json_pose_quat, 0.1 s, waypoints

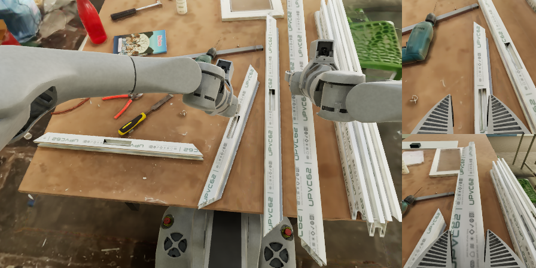R 717 -187 207, 75 -1 -66, -1 -100 -1, 59. L 650 24 124, 49 -11 -86, -23 -97 -1, 61. Camera 122 9 833, 51 10 -85, 10 -99 -6
{"right": {"position": [0.717, -0.187, 0.207], "rotation": [0.000, 0.911, -0.008, 0.413], "gripper": 0.059}, "left": {"position": [0.650, 0.024, 0.124], "rotation": [0.028, 0.959, -0.115, 0.259], "gripper": 0.061}}

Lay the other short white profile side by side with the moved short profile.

{"right": {"position": [0.717, -0.188, 0.207], "rotation": [0.001, 0.911, -0.009, 0.413], "gripper": 0.018}, "left": {"position": [0.649, 0.013, 0.113], "rotation": [0.026, 0.960, -0.113, 0.256], "gripper": 0.062}}
